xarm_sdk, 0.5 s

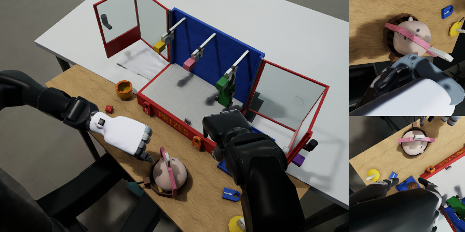R 435 -194 224, -15 10 -98, 51 86 1, 39, tips -22 103 165, -24 160 181, -27 98 112, -47 103 114, -63 103 107. L 342 -71 106, -9 -53 -84, 10 -85 52, 32, tips 48 107 158, 49 163 163, 42 111 102, 62 113 95, 78 117 89. Camera 156 -340 821, 40 37 -84, 68 -74 0
right.set_servo_cartesian([434.8, -193.7, 224.3, 179.4, -10.1, 149.2])
right.set_gripper_position(462)
right.move_thumb(-22.4, 102.6, 164.9)
right.move_index(-24.5, 160.4, 181.3)
right.move_middle(-27.0, 97.7, 112.0)
right.move_ring(-46.5, 102.7, 113.6)
right.move_little(-63.5, 102.8, 107.3)
left.set_servo_cartesian([342.5, -70.8, 106.3, 148.2, 7.5, 2.0])
left.set_gripper_position(372)
left.move_thumb(47.9, 106.7, 158.3)
left.move_index(49.5, 162.7, 162.5)
left.move_middle(41.9, 110.8, 102.4)
left.move_ring(61.7, 113.0, 95.2)
left.move_little(77.5, 117.3, 89.1)

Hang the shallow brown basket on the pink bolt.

right.set_servo_cartesian([434.3, -193.7, 224.8, 179.4, -10.2, 149.2])
right.set_gripper_position(525)
right.move_thumb(-22.4, 103.3, 164.7)
right.move_index(-24.5, 160.1, 181.3)
right.move_little(-63.4, 102.8, 107.1)
left.set_servo_cartesian([364.8, -62.5, 120.7, 139.6, 27.0, 3.7])
left.set_gripper_position(346)
left.move_thumb(48.0, 106.2, 158.4)
left.move_index(49.5, 163.1, 162.6)
